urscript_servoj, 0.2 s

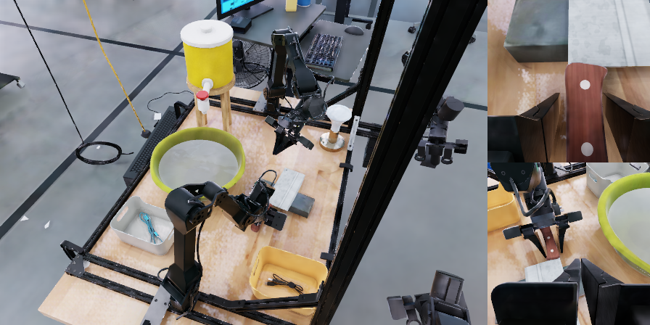R joints 32 101 78 -32 41 45, -124 -28 189, 35 70 -62, 90 -44 1, 0. L joints -22 101 36 16 -10 -11, -125 96 20, -9 -66 -74, -99 13 0, 37. Camera -287 757 971, 23 -65 -72, -95 -33 -1
servoj([0.5537, 1.7626, 1.3561, -0.5502, 0.7155, 0.7804]) # right
rq_move(255) # right
servoj([-0.3893, 1.7614, 0.6226, 0.2844, -0.1768, -0.1859]) # left
rq_move(138) # left

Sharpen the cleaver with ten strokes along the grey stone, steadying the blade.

servoj([0.5501, 1.7671, 1.3482, -0.5321, 0.7112, 0.7769]) # right
servoj([-0.3893, 1.7617, 0.6235, 0.2842, -0.1758, -0.1851]) # left
rq_move(255) # left
